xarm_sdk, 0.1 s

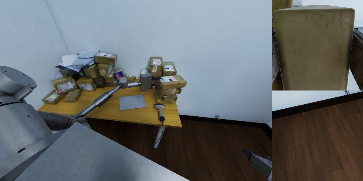R 440 -453 119, 78 -2 -62, -2 -100 1, 78. L 732 108 208, 61 -80 -1, 0 -1 100, 48. Base. Head 24 40. Camera 76 22 645, 69 31 -65, 41 -91 0
right.set_servo_cartesian([440.3, -453.3, 119.1, 179.3, -51.5, -0.4])
right.set_gripper_position(850)
left.set_servo_cartesian([732.1, 108.3, 207.7, 90.5, -0.2, 37.3])
left.set_gripper_position(521)
base.move(0.0, 0.0, 0.0)
head.move(24.1, 40.0)

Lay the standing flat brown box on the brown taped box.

right.set_servo_cartesian([440.1, -453.4, 118.9, 179.4, -51.5, -0.4])
left.set_servo_cartesian([732.2, 108.3, 203.3, 90.4, -0.2, 37.3])
left.set_gripper_position(53)
head.move(23.9, 40.0)
